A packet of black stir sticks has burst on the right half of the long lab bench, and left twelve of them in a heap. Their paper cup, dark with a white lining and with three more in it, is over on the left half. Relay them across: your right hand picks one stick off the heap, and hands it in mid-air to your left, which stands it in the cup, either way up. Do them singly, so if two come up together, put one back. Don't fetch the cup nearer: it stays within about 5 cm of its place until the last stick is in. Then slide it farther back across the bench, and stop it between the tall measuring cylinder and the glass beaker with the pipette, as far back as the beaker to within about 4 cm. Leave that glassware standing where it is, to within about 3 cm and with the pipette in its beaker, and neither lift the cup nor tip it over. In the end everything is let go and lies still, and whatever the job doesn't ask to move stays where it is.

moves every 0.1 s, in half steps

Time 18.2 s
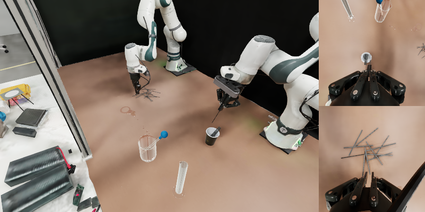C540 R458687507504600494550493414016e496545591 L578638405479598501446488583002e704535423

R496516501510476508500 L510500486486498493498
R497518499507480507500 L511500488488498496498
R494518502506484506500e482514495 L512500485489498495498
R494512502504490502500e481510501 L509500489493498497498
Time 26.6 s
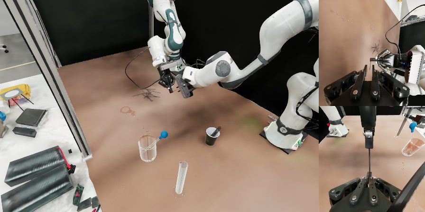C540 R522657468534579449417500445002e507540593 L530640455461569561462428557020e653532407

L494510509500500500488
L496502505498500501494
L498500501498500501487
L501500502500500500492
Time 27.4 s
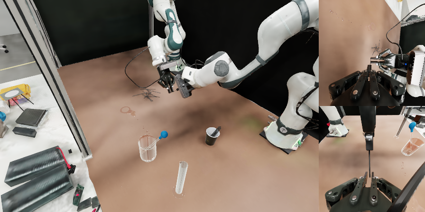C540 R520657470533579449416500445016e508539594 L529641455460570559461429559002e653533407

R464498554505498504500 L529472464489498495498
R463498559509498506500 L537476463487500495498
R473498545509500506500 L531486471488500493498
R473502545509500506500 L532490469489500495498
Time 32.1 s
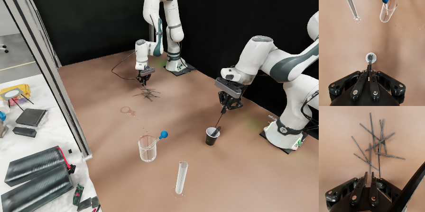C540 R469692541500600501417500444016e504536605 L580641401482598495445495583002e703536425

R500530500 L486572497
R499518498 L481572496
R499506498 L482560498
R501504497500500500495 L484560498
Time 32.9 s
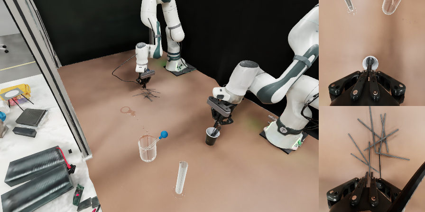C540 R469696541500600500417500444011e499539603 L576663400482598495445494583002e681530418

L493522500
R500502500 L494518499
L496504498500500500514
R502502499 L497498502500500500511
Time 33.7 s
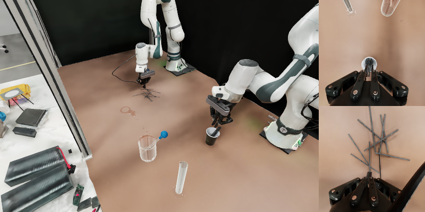C540 R469696541500600499417500444002e500539604 L574661400481598497445492583014e682530418

R502452499 L481450525517502508516
R502434496 L475450531519502507516
R524426472494498494498 L466448542522504507513
R545430448486498490498 L461448546522504507500
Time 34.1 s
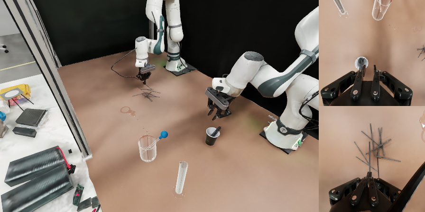C540 R472684536502600496417499444002e511534607 L568650407476596510447478582030e687530416

R549448440486500490498 L461458546519502507500
R542464448490500492498 L469472540515502504500
R537472448490500492498 L470478535513502505500
R524480464494500494498 L477482523509502503500
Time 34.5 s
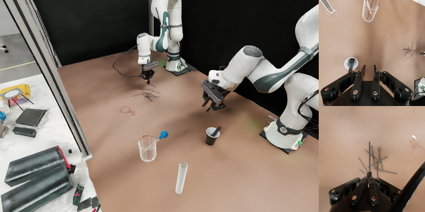C540 R481676525508599488417500444002e518532606 L562643415472594520449468580030e686530414

R527480465495500496498 L478484525509502503500
R535478455492500496498 L472484531512502504500
R544474441488500493498 L465480541513502505500
R529482461492500496498 L475488524509502503500
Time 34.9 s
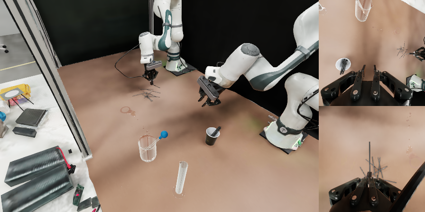C540 R488672516511598483417500444002e520532605 L557639421470592527451461578030e683529412

R524486464494500494498 L476488526509500503500
R532484454491500494498 L472486531512500504500
R545478438490500492498 L463484542513502505500
R529484461493500497498 L474490525509502503500
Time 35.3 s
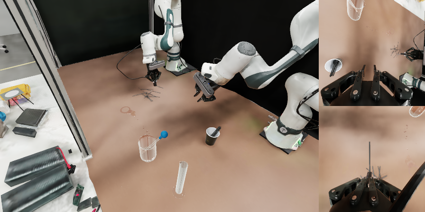C540 R494669506515596477417500444002e519532604 L551636427468589533452454575030e680529411

R527486462493500497498 L475494524509502503500
R533484453491500494498 L472492531511502505500
R545480438490500492498 L463490542514502507500
R528486459494500494498 L474498525511500505500
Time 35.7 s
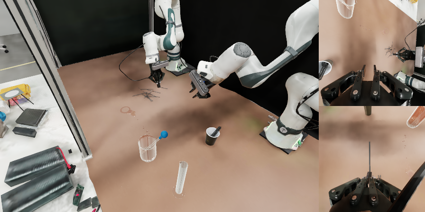C540 R501666497519594472417500444002e516533602 L546635434465585540455447572030e676529410

R525488462492500496498 L479500519509500503500
R533486453491500494498 L480498523511502505500
R545480438488500493498 L471496532513502505500
R531486460492500496498 L479502519509500503500
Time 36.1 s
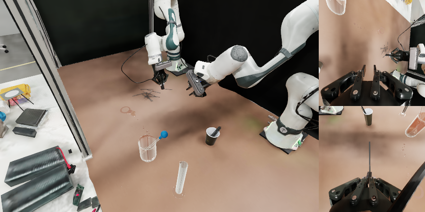C540 R508664487523591466417500444002e513535600 L542634439463581547456441568030e672529409

R525488462492502496498 L481502518511500505500
R532484451491502494498 L481502522512502507500
R538482445490500492498 L480504523512502507500
R530486458490500492498 L478508517513500505500
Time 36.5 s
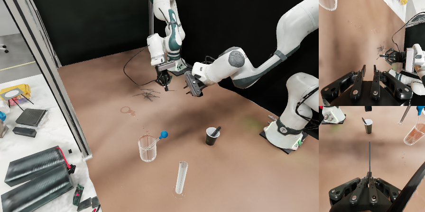C540 R515661478527588461417500445002e509537597 L539634443461575553459434563030e667529408

R521488467488500493498 L481506515514500507500
R522488468488500493498 L486508515513502505500
R513492484493500497498 L491504508507502503500
R508492487493500497498 L493502507508502504500
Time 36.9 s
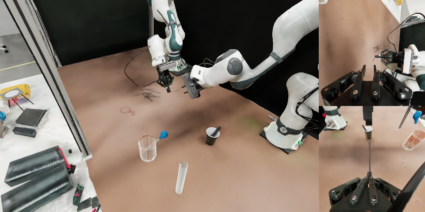C540 R518660473529585456417500445002e505539595 L537635445460570559462429559030e664530407

R510490486492500496498 L493504507511500505500
R513492484491498494498 L491510508512500504500
R507492486492498496498 L492510506509500503500
R503492491 L493502504
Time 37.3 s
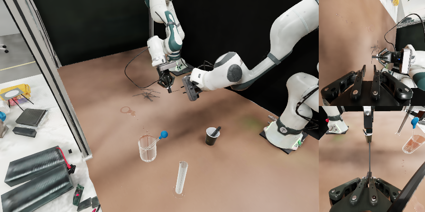C540 R520659470532581452417500444002e501541595 L536636447458564564464424553030e662530407

R506492491496500498498 L495504503
R510492490496500498498 L496506505
R510492486495500496498 L492508506
R506494491 L492508506
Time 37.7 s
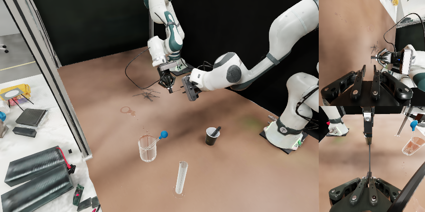C540 R521658469534580450417500445002e500542595 L535637448458564564464423553030e661530407

R502494496 L494506502
R500494500 L497504499
R500496500
R500496500
R500496500
hold
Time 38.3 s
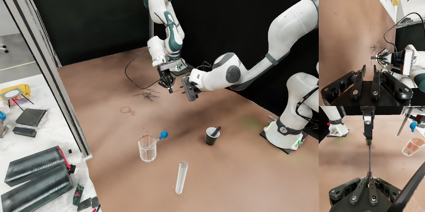C540 R521658468534579449417500445002e499542594 L535637448458564564464423553030e660531406

hold
hold
hold
L490508514499500498492
L479516526499502498492
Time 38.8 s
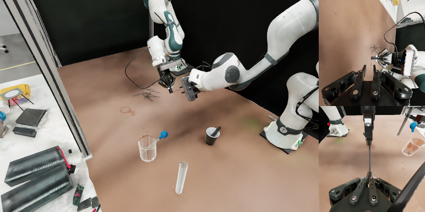C540 R521657468534579449417500444002e499542595 L533638450458564564464423553025e659531407

L475522531499500498486
L481520522500500500492
L491510511498500501488
L497502507500500500494
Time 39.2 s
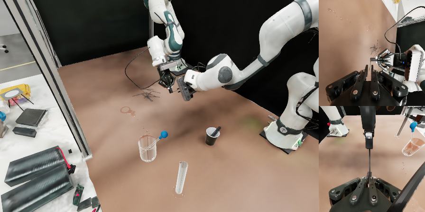C540 R521657468534579449417500444002e499542595 L530641454458565564464424554011e653533407

L498500501500500500487
L501500502500500500492
R500500500497500499514 L500500500500500500493
R500500500497500499514
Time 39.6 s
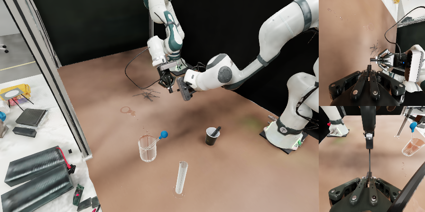C540 R521657468534579449417500444008e499542595 L530641454458565564464424554002e653532407

R490498517500500500512 L510490486496500498500
R479498533 L519480475493498497500
R468496553506494508500 L537472458487498495499
R465500562507490514500 L546476454483498492499
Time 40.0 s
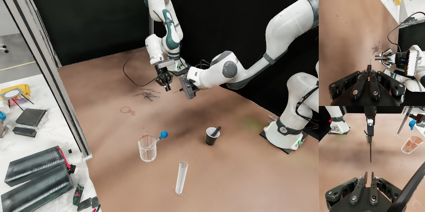C540 R517657474533580450418499443016e500540599 L533638450458568560463427557002e658531407

R476500550507490514500 L539484461484500491499
R476504550506492513500 L539488461486500493499
R470512556508490512500 L545494455486500493499
R461514567509490513500 L553492447483498492499
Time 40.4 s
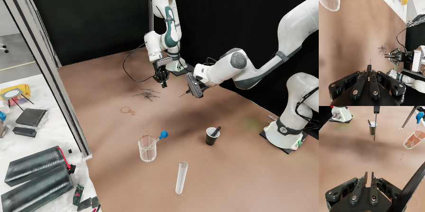C540 R510659487528587459423494436016e509535605 L542635439462578550459437566002e670529408

R468514563508490512500 L556490450484498491499
R471518561508490512500 L554496451484498491499
R471522563508488512500 L553500450486498493499
R470524559508488512500 L553502450484498494499
